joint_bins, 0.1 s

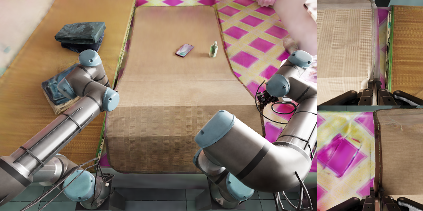R joints 44 -101 114 -103 -90 -45, 374 -529 253, 1 -1 -100, 2 100 -1, 9. L joints 60 -105 116 -102 -90 -28, 393 258 255, 1 0 -100, 2 100 0, 8. Camera -141 -6 1053, 54 1 -84, -1 -100 -1

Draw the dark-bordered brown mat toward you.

127 127 128 129 128 127 1 128 127 128 129 128 128 0
